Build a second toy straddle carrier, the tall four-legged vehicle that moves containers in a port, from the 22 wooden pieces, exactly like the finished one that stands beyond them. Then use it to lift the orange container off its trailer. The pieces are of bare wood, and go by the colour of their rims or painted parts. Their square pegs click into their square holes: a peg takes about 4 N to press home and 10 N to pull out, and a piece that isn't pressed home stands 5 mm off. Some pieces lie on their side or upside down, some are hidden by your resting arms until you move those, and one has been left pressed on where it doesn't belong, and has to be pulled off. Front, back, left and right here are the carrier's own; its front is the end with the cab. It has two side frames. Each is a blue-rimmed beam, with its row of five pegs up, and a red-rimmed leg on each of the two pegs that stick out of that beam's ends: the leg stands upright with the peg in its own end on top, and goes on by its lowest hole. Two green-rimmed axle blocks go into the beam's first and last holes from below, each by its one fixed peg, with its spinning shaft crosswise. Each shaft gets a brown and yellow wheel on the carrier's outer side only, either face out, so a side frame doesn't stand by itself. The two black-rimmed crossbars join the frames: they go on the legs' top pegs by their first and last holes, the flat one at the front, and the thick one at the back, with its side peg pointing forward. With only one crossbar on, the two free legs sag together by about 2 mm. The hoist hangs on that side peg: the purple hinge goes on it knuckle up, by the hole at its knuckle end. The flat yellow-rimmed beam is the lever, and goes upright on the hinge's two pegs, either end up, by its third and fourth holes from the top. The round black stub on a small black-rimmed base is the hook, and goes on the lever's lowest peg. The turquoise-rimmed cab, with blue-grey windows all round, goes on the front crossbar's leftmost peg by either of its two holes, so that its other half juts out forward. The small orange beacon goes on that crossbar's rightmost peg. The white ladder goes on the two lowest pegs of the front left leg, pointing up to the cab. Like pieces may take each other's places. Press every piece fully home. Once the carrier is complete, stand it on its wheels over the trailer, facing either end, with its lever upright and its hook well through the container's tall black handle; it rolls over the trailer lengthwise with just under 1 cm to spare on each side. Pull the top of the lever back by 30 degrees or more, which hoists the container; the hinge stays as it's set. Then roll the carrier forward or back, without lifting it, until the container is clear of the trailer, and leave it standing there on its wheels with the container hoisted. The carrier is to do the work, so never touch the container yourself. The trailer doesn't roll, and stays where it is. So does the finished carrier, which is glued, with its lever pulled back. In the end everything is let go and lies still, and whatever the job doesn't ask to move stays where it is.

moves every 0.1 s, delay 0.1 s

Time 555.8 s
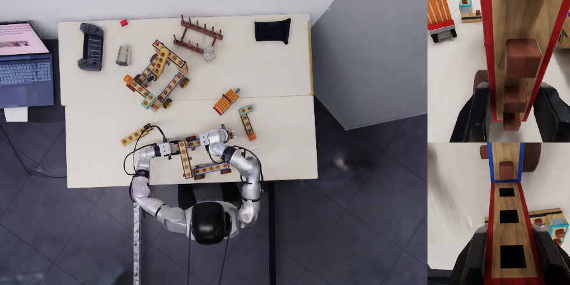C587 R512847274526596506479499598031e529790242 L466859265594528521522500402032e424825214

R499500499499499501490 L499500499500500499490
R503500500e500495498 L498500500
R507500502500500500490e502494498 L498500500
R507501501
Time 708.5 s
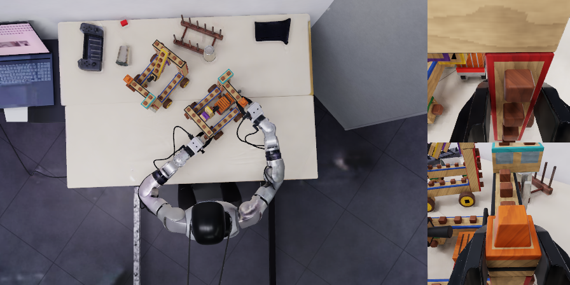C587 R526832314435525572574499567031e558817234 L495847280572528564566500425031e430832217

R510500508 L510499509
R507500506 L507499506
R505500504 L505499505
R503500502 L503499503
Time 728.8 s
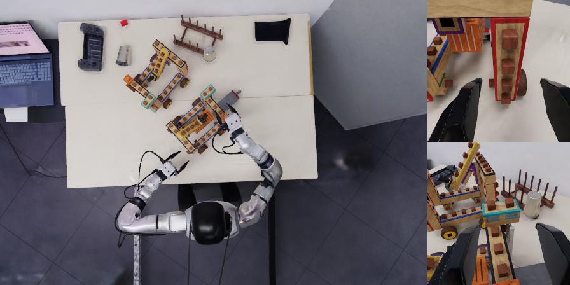C587 R505808300449527582585499553050e557813236 L465845252572529563566500425051e414806189

L498496499
L498499501
L498500500
hold
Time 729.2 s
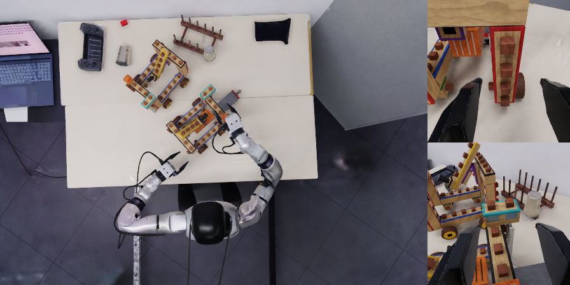C587 R505808300449527582585499553050e557813236 L465843252573527563565500424051e414804189

L498501501
hold
hold
hold
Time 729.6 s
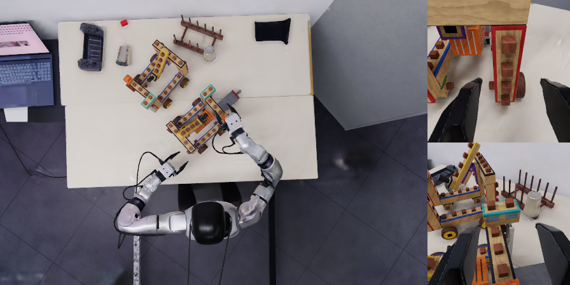C587 R505808300449527582585499553050e557813236 L464844252572528563566500425051e414804189

hold
hold
hold
hold
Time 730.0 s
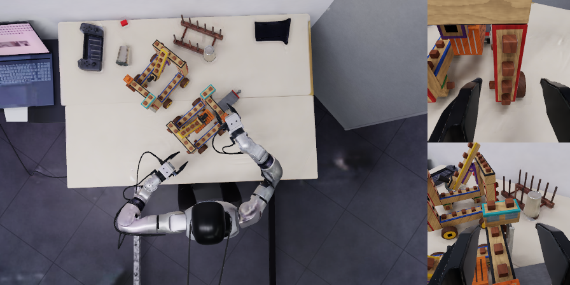C587 R505808300449527582585499553050e557813236 L464844252572528563566500425051e414804189

hold
hold
hold
hold
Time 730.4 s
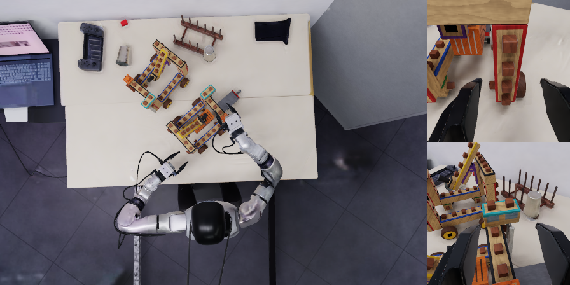C587 R505808300449527582585499553050e557813236 L464844252572528563566500425051e414804189

hold
hold
hold
hold
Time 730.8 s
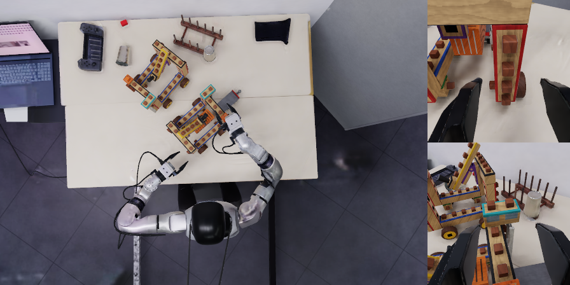C587 R505808300449527582585499553050e557813236 L464844252572528563566500425051e414804189

done
